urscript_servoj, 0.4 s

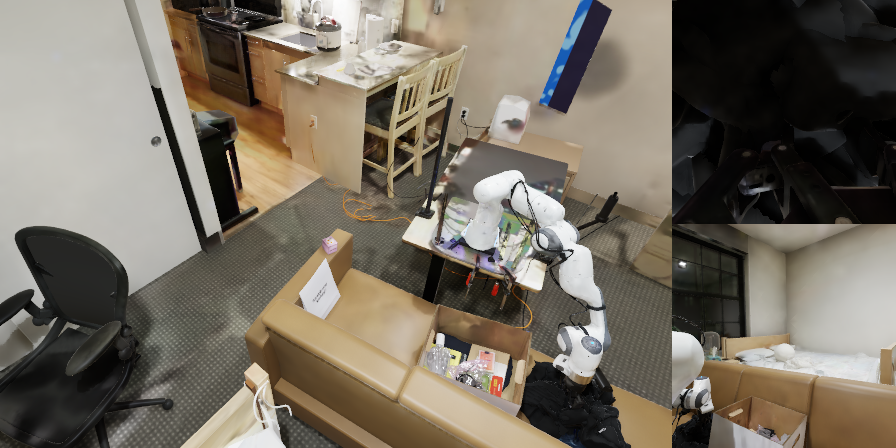R joints 58 82 -14 -66 32 155 93, 508 523 91, 12 12 -98, 88 44 16, 50. Camera 1578 46 1680, -65 -36 -66, -48 87 0
servoj([1.0125, 1.4244, -0.2470, -1.1576, 0.5635, 2.7005, 1.6238])
rq_move(112)

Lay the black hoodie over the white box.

servoj([1.0299, 1.3010, -0.2439, -1.2889, 0.5700, 2.7004, 1.5957])
rq_move(227)
